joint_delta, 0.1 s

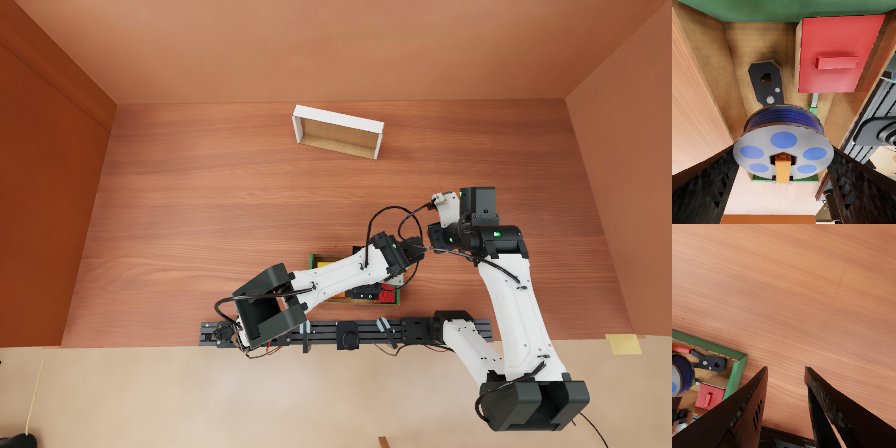R joints 0 64 53 -58 -6 -15, 242 -232 149, 34 10 -94, 27 -96 0, 39. L joints -67 110 82 -71 -4 27, 144 -35 76, 1 17 -99, -100 5 0, 83. Camera 39 25 878, 30 0 -95, -1 -100 0

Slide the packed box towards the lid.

R500500500500500500501 L503513481521501493459
